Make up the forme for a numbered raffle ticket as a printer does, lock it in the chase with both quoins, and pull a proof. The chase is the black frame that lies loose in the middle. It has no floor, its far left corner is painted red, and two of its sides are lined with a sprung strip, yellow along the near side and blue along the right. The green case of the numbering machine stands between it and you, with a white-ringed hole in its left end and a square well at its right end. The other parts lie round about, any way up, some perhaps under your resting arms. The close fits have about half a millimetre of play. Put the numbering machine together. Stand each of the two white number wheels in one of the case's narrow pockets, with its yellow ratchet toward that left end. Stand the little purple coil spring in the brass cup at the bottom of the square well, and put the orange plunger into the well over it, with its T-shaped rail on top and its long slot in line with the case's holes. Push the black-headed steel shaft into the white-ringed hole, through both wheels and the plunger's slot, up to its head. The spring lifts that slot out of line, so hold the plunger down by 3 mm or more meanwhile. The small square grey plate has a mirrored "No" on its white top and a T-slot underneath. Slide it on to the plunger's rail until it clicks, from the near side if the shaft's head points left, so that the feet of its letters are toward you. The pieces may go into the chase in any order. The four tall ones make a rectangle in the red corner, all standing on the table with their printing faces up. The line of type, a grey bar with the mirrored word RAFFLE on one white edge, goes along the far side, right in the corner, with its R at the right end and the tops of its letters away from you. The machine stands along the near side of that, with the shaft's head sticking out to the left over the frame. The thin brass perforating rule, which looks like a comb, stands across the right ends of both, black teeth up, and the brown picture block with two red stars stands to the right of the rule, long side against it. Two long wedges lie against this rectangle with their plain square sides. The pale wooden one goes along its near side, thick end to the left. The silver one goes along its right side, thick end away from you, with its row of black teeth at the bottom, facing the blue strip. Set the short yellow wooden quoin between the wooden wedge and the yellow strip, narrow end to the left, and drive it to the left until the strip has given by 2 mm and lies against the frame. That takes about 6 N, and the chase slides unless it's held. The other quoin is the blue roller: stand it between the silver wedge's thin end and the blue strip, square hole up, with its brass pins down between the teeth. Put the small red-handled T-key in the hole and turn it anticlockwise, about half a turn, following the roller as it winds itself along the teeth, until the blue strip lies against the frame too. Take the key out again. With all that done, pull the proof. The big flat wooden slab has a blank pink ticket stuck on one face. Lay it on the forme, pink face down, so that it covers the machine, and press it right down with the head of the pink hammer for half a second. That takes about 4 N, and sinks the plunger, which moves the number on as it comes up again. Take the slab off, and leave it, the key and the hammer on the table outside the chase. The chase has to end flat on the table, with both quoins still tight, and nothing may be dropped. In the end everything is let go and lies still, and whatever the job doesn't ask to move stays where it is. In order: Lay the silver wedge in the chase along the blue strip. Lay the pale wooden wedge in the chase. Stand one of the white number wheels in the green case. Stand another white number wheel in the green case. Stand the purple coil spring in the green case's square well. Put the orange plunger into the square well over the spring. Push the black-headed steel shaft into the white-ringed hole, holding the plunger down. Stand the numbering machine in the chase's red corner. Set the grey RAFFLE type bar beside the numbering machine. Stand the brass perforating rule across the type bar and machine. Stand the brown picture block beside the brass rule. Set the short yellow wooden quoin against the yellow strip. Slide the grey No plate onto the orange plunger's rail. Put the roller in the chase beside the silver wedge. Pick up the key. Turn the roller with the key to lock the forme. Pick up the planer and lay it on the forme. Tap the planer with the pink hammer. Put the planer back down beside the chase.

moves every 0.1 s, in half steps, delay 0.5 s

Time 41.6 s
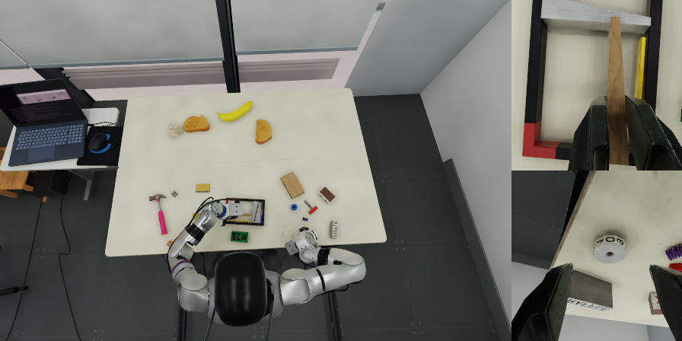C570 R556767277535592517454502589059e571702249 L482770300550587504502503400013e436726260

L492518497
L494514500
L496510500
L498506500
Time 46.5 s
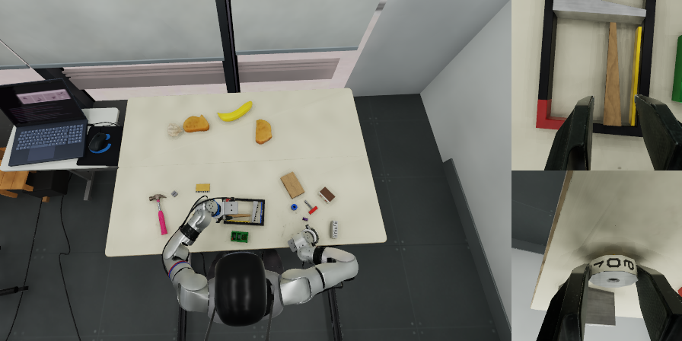C570 R562774280546587520456502590033e569709251 L476764301549587507508503400050e432724259

R418490498493512546490 L455496511498452500500
R416488498493510546490 L455496511500452500500
R416488498493512546490 L455498513500452500500
R416488498491512545490 L457498511500452500500
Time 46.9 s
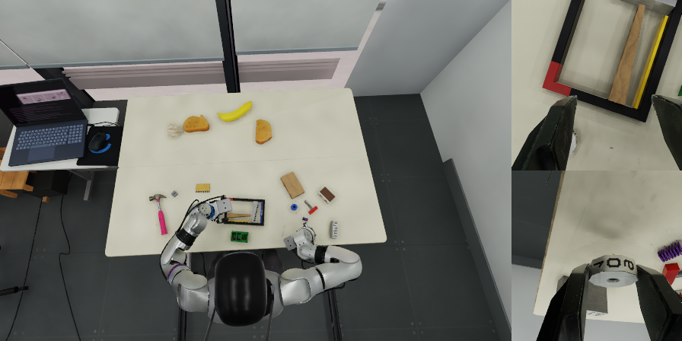C570 R553769280531594515461498592033e570706251 L469763303547586519535502406057e430725255

R418488498491512545490 L455498511498452500500
R420486498493512544490 L451502511498450502500
R420486498493510544490 L451508511498452502500
R420486500493512546490 L463522507500466502500
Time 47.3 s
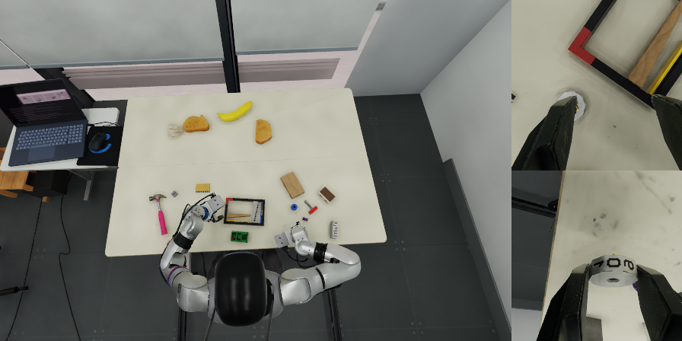C570 R539767279506599509469493595033e569708252 L462762305541586531559500420057e430727253

R420484500493512546490 L476532502500480504500
R422484502493512544490 L486528501500492504500
R422484501493512544490 L490514501
R424484501493512544490 L494508500
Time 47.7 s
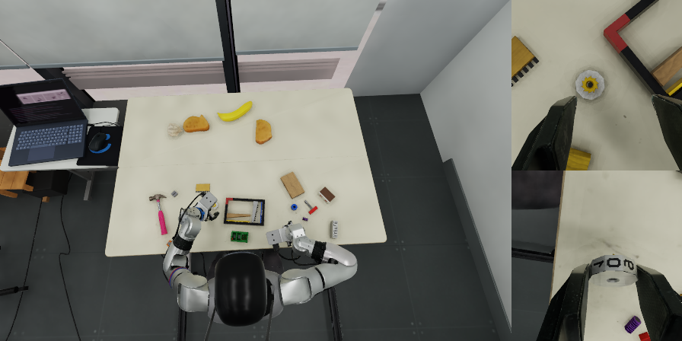C570 R525766279481598504478492597033e568712251 L455762307532586540579498439057e431729252

R424484501493512544490 L496508498
R426482503493512544490 L494508496
R426484501493512544490 L494508496
R424482499493512544490 L496506498
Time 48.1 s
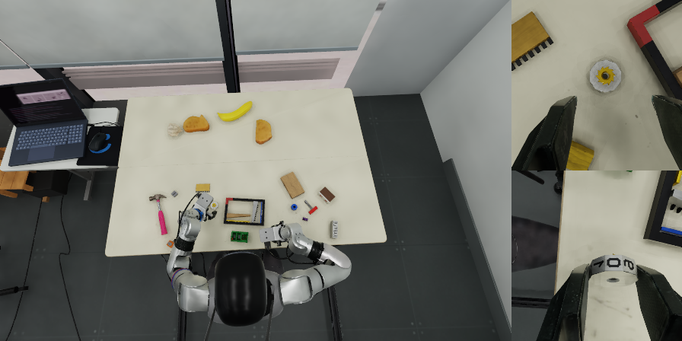C570 R511764278456590501488492599033e565719250 L453765308529586543584498446057e433731250

R424482499493512544490
R428484499493510542490
R438486500495508536490
R448488498496506530490
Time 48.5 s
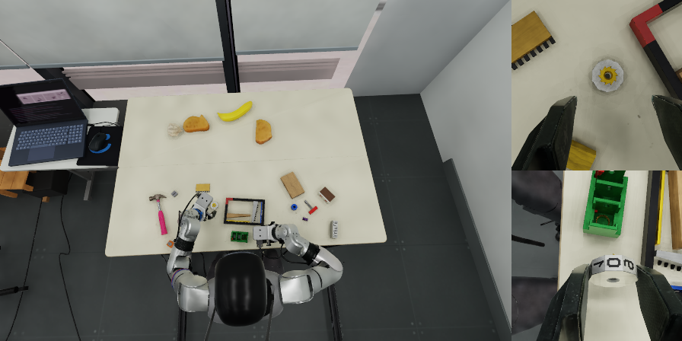C570 R498762278434575502497495600033e560727248 L453765308528586542584499446057e433731250

R466490496497504520490e477518484
R476502492497502514490e483514485
R484510497499500510490
R486514497501500508490
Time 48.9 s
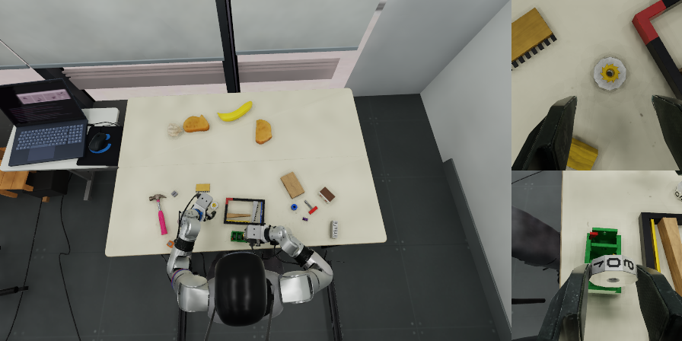C570 R486760279419558504505500600033e554733244 L452766308528586542584499446057e433731250

R486510495500498506490
R488508493
R490508493
R490508495
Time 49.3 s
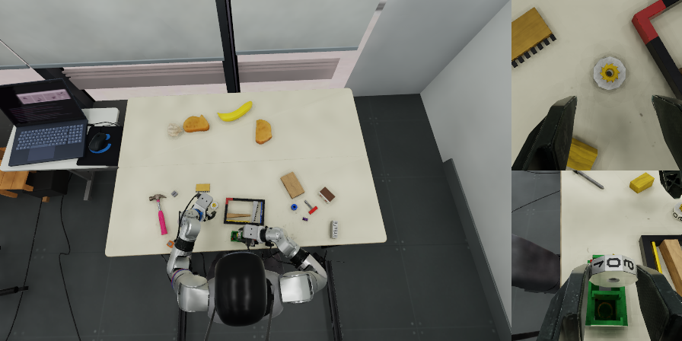C570 R482761279414551506508502600033e551735242 L452766308528586542584499446057e433731250

R492510495
R492506493
R492500493
R490494493
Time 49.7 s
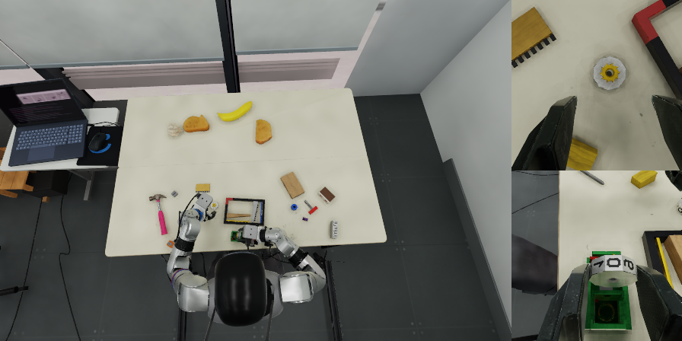C570 R481764278414550505508503600033e550736241 L452766308528586542584499446057e433731250

R490494493
R490494493
R490494493
R492494495
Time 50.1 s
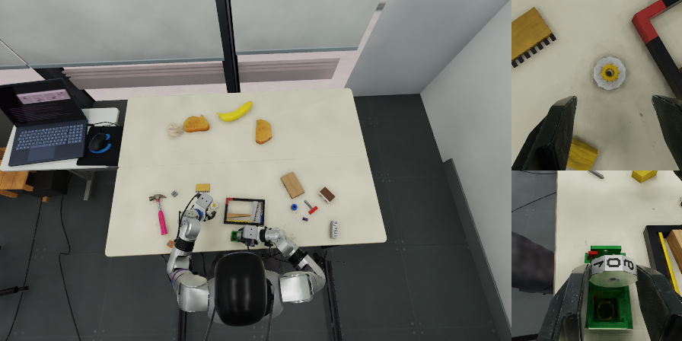C570 R481766279414550505508503600033e550736241 L452766308528586542584499446057e433731250

R496494498
R498496498
hold
hold
